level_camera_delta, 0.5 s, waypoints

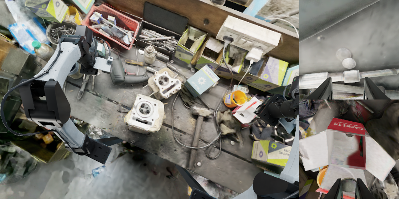R 435 692 82, -5 100 7, -65 3 -76, 17. L -264 791 294, 0 100 -2, -10 -2 -99, 34. Camera 844, 0 98 18, 100 0 0

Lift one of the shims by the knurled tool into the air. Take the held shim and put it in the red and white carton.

R504513501494504498484 L500500500500500500501
